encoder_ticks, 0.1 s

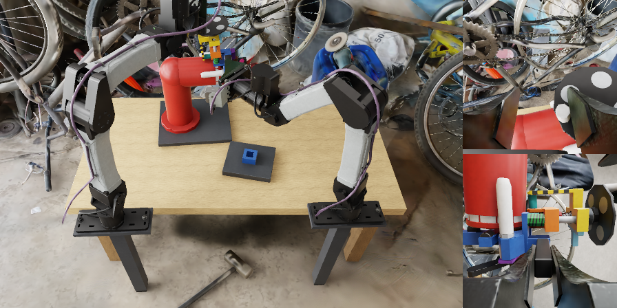R joints 46 97 49 48 5 -95, 385 -3 707, 75 66 1, -6 5 100, 18. L joints -34 96 91 -4 -25 0, 469 102 818, 98 -15 -13, -16 -98 -6, 60. Camera -578 26 1402, 66 -3 -75, -4 -100 0
2573,3154,2610,2598,2106,971,18,1662,3138,3086,2007,1768,2053,60

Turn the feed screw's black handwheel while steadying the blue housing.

2577,3170,2596,2651,2111,993,0,1651,3127,3089,2007,1775,2049,60
